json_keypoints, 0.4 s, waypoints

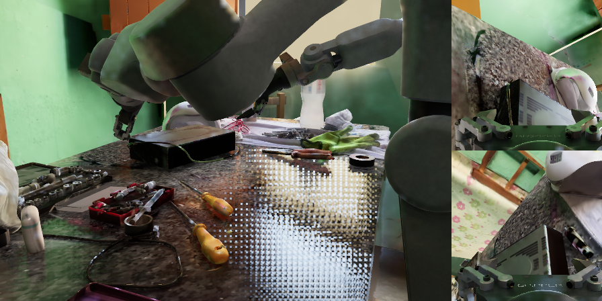R 637 -195 125, 67 56 -48, -2 -64 -77, 101. L 652 140 130, 63 -61 -48, -2 -63 78, 102. Camera -121 749 304, 61 -75 -25, -77 -63 0
{"right": {"points": [556.1, -262.2, 182.8, 637.9, -156.1, 172.0, 636.0, -233.3, 78.6]}, "left": {"points": [576.3, 213.3, 187.8, 651.2, 102.0, 177.2, 653.1, 178.9, 82.8]}}

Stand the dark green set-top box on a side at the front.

{"right": {"points": [566.3, -260.5, 183.8, 650.1, -155.7, 175.4, 646.4, -230.7, 79.9]}, "left": {"points": [584.8, 209.4, 186.8, 660.2, 98.5, 176.7, 659.8, 173.8, 81.0]}}
